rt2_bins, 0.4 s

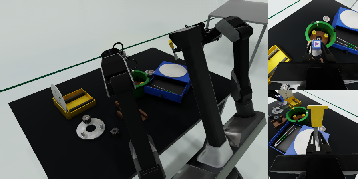R 418 -294 213, 64 65 -42, 71 -70 0, 10. L 453 77 185, 53 -65 -55, -76 -64 2, 24. Camera -218 593 694, 61 -53 -59, -66 -75 0

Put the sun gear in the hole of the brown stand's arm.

0 128 128 128 128 128 128 255 123 152 107 127 127 103 255
